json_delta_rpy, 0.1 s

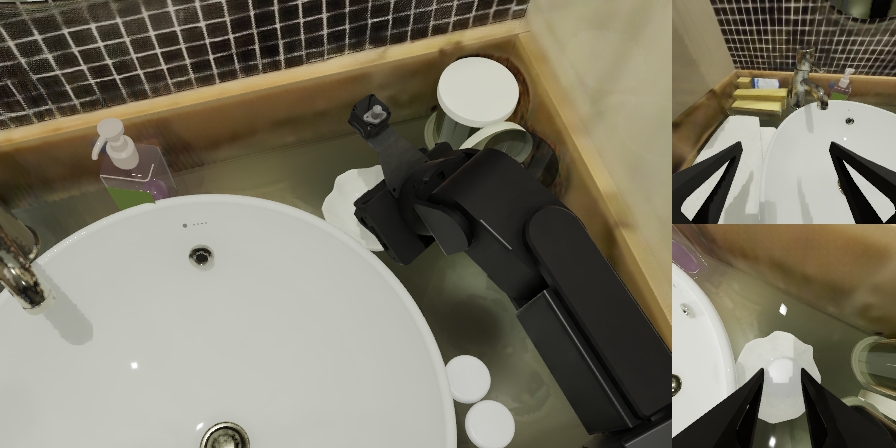R 588 -168 43, 53 21 -82, 37 -93 0, 42. L 442 241 160, 93 2 -36, 2 -100 0, 99. Camera 315 -12 622, 42 -16 -89, -36 -93 0

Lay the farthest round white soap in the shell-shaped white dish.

{"right": {"position": {"x": -0.1, "y": -0.3, "z": -0.6}, "grip": 0.32}}
